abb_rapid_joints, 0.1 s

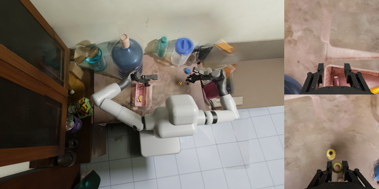R joints 8 60 -5 -102 16 29 72, 396 -249 154, 24 65 -72, 94 -35 1, 18. L joints -112 55 127 -112 -54 25 -37, 384 110 159, 12 -48 -87, -99 1 -14, 37. Camera -104 215 1419, 29 -3 -96, -8 -100 0
T_ROB_R: MoveAbsJ [8.1,59.7,-5.1,-101.6,16.2,29.5,72.2], vmax, fine, tool0;
T_ROB_R: g_MoveTo 18.4;
T_ROB_L: MoveAbsJ [-112.2,55.3,126.6,-112.1,-53.8,24.5,-36.6], vmax, fine, tool0;
T_ROB_L: g_MoveTo 37.3;

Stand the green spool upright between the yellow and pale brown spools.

T_ROB_R: g_MoveTo 4.5;
T_ROB_L: MoveAbsJ [-112.6,54.5,129.0,-117.4,-58.7,36.5,-30.0], vmax, fine, tool0;
T_ROB_L: g_MoveTo 38.8;
